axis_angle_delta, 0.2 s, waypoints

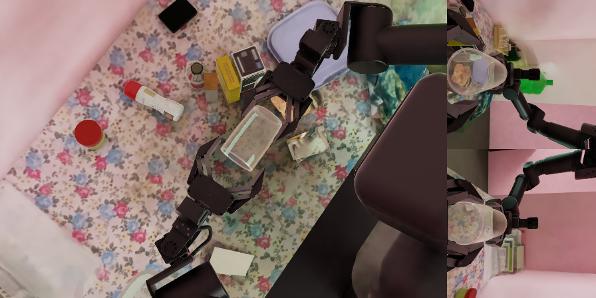R 292 -45 202, 0 100 -1, 100 0 1, 66. L 290 15 199, 1 -100 0, -100 -1 -1, 90. Camera 205 189 1199, 12 -16 -98, -81 -59 0

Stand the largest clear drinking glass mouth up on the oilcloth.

right position: 0.0 0.0 0.0; gripper: 5.4
left position: 0.1 -0.9 0.1; rotation: 0.38 -0.83 -0.41 0.2
